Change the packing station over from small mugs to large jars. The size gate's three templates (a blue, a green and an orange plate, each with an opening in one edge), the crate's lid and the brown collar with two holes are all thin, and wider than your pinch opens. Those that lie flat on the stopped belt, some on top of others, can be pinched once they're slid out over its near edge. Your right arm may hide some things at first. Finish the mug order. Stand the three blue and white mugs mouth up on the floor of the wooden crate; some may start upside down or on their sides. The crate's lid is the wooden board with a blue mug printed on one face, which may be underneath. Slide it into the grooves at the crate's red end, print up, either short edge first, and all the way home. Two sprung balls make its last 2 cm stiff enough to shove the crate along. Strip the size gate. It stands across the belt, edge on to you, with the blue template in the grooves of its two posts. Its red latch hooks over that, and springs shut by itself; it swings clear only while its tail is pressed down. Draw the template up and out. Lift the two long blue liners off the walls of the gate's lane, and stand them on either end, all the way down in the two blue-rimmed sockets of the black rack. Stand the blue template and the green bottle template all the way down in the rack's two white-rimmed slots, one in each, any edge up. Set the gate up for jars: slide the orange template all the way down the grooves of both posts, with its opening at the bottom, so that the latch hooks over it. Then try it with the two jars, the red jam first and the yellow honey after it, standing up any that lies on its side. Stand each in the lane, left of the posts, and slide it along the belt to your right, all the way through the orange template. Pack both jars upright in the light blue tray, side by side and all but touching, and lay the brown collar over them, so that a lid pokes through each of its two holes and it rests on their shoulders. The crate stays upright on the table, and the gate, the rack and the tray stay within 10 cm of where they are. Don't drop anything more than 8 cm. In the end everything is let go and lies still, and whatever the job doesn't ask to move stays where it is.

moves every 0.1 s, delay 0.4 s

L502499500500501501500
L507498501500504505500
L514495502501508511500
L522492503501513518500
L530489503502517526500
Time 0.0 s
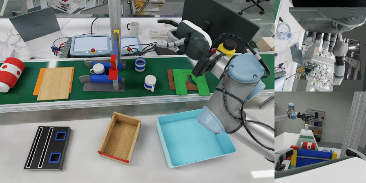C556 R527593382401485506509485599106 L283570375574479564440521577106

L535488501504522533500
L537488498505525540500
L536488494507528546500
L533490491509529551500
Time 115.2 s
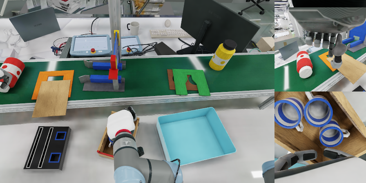C556 R493681321518598511447500585011 L378626333500600501544499590020

L502502503
L501502502
hold
hold
hold
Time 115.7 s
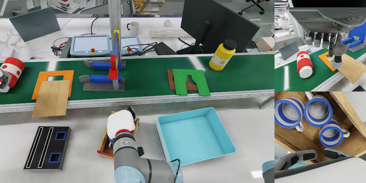C556 R493681321518598511447500585011 L378625333500600501544499590020

hold
hold
R499501499
R498501498499502502500
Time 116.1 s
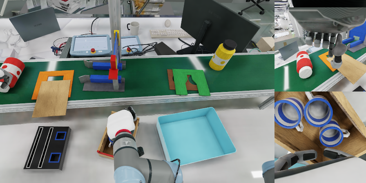C556 R493681321518598511447500585011 L379626333500600501544499590021

R495501496498503505500
R491502493497505508500
R487502490496507511500
R483501487495508514500
R479501484494510517500
R475500481493512520500
R472499480493514523500
R470497479492516525500
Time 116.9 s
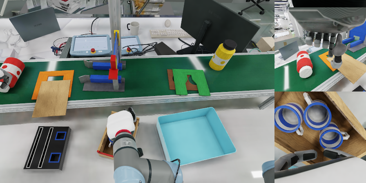C556 R491681319512599508451498587011 L378626333500600501544499590021

R468495478491518527500
R466493478490519529500
R465491478489521530500
R465489479489522532500
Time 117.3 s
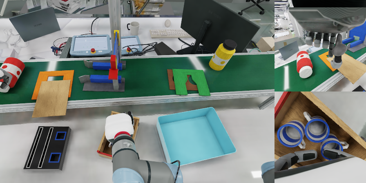C556 R485682315495600503461496592011 L378626333500600501544499590021

R465486480488523533500
R466484482488525533500
R468481484488525533500
R470480486488526533500
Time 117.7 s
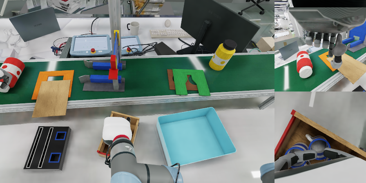C556 R478680311474597498475495597011 L378626333500600501544499590021

R472478488488527533500
R474477490488527533500
R477476492488528532500
R481475494488527531500
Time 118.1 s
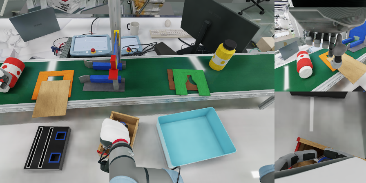C556 R469677306445584498499502600011 L378626333500600501544499590021

R484476496488527530500
R488476498489527529500
R491477500489526528500
R494478501490525526500
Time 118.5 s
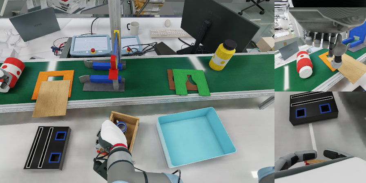C556 R464672304427568504517512598011 L378626333500600501544499590021

R496480501491524525500
R499482502491522522500
R500484502492521520500
R502486502493519518500
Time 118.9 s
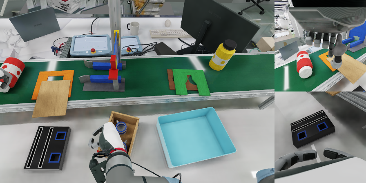C556 R461666304415550517534527590011 L379626333500600501544499590021

R502488502494516516500
R503490501495514513500
R502492501496511510500
R502494500497508507500
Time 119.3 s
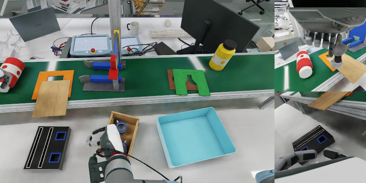C556 R460662305411533532545542579011 L379626333500600501544499590021

R501496500498505505500
R500497499498503503500
hold
hold
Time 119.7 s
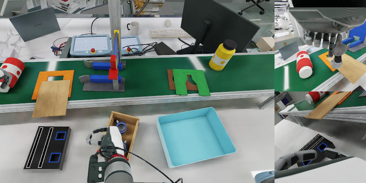C556 R461659305412525541548549572011 L379626333500600501544499590021

hold
hold
hold
hold
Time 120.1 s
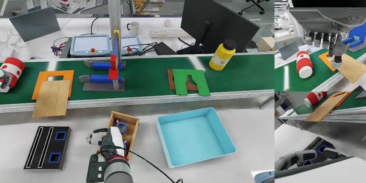C556 R461659305413524543549551571011 L379626333500600501544499590021

R498500501
R493501503500502503500
R485502505499506507500
R475503509498510512500
R466503512496514517500
R457504515495518521500
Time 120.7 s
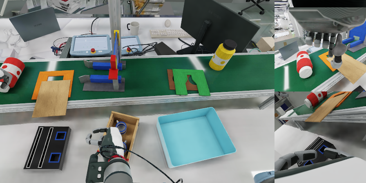C556 R461658305413524543549552570011 L379626333500600501544499590021

R450504517493522525500
R446504519492525528500
R443504521490527531500
R443504521489529533500
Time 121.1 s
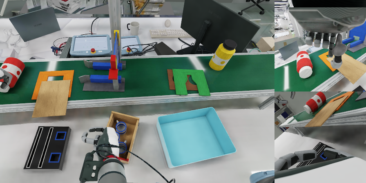C556 R454659307415515551549559565011 L379626333500600501544499590021

R443504521488531534500
R445503521488532535500
R448504519487532535500
R452504517487532535500
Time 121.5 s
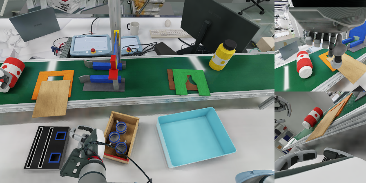C556 R443659311424502565546572552011 L379626333500600501544499590021

R456504515487530533500
R460505512487529531500
R465505510488527529500
R470505507489524526500
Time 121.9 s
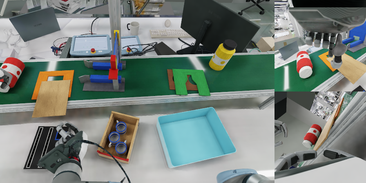C556 R429660316445490583533588533011 L379626333500600501544499590021

R475504505490521522500
R480503504492516517500
R486502503494512512500
R491501503496508508500
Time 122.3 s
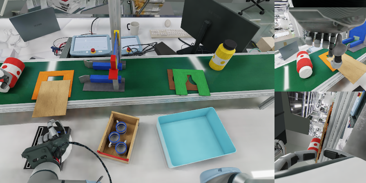C556 R419661318470487594514597518011 L379626333500600501544499590021

R495501503498504505500
R498501503499502502500
R500500503
R500500503
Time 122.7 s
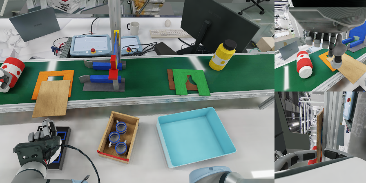C556 R414662319486491599501600509011 L379626333500600501544499590021

R501500502
hold
hold
hold
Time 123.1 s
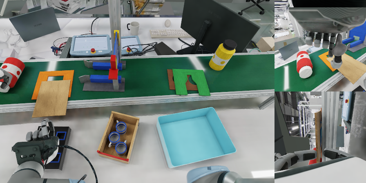C556 R413662319489492599498600508011 L379626333500600501544499590021

hold
R499500506500500500514
R498499512500500500514
R498499515500500500511
R497498518500500501505
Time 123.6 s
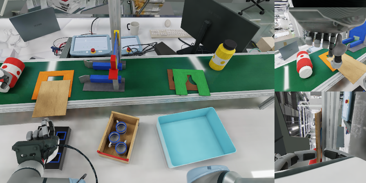C556 R413662320489492599498600508012 L379626333500600501544499590021

R496497519
R496497519
R497497516
R497498515
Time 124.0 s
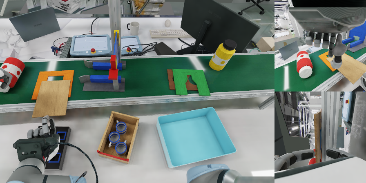C556 R413662322489492599498600508021 L379626333500600501544499590021

R497498513
R497498512
R497498511
R498499507
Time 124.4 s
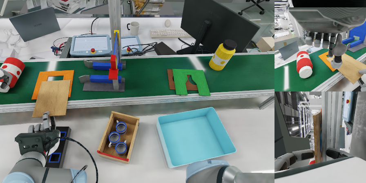C556 R412662327489492599498600508021 L379626333500600501544499590021

R499499504
R499499501500500500475
R499499500500500500475
R499499499500500500491
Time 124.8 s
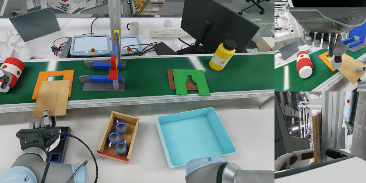C556 R412661329489492599498600508021 L379626333500600501544499590021

hold
hold
hold
R499494498
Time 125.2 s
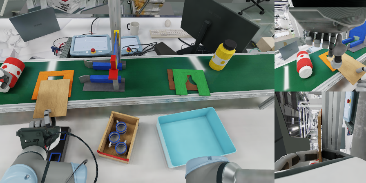C556 R412661330489492599498600508003 L379626333500600501544499590021

R499488496
R500487496
R499483494
R500482493
R500486494
R501490496
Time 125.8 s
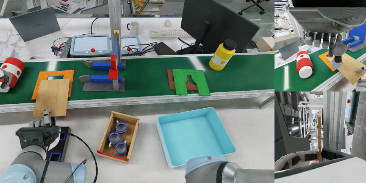C556 R412660330489492599498600508003 L379626333500600501544499590021

R501495497
R502499498
R502501498
R502502498
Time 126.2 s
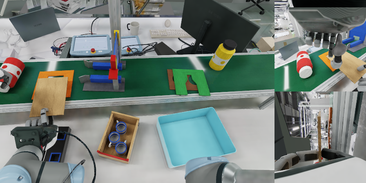C556 R411656329489491599498600508003 L379626333500600501544499590021

R502503499
R501502499
hold
hold
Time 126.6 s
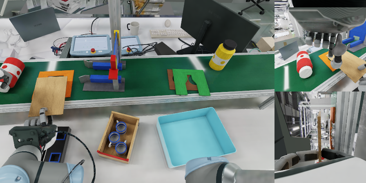C556 R412654329489491599498600508003 L379626333500600501544499590021

hold
hold
hold
R501500500501498501500
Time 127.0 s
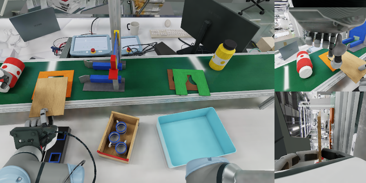C556 R412655328489492599498600508003 L379626333500600501544499590021

R506497500502492505500
R515491498505484509500
R525480495508477513500
R533470494511475515500
R533467493511478513500
R526472494508484510500
R518480496505490506500
R510488499503494503500
